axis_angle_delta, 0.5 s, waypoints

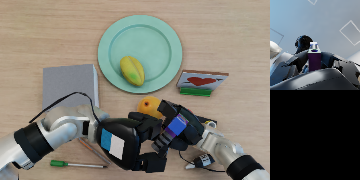R 221 -66 216, -17 22 96, 71 70 -3, 23, tips -7 65 133, -8 96 127, -46 39 61. L 186 -32 203, 17 -79 -59, -74 -50 45, 21, tips 2 71 124, 3 99 129, 44 45 57. Camera 145 10 728, 27 1 -96, -1 -100 -2

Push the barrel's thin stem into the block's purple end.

right position: -0.1 0.2 -0.1; rotation: 0.34 0.64 0.69 1.1; gripper: 0.2; thumb: 0.0 0.0 0.0; index: 0.0 0.1 0.0
left position: 0.2 0.0 0.2; rotation: -0.64 -0.40 0.65 1.3; gripper: 4.2; thumb: 0.1 -0.6 0.1; index: 0.1 0.5 0.1
